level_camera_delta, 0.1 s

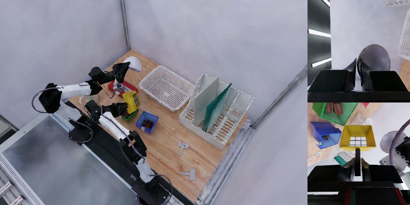R -173 985 624, 44 55 71, -31 -65 70, 17. L -148 863 832, 95 -25 19, 23 96 15, 6. Camera 1235, 0 84 55, 100 0 0

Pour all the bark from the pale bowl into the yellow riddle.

R528461475499513513483 L500500500500500500494
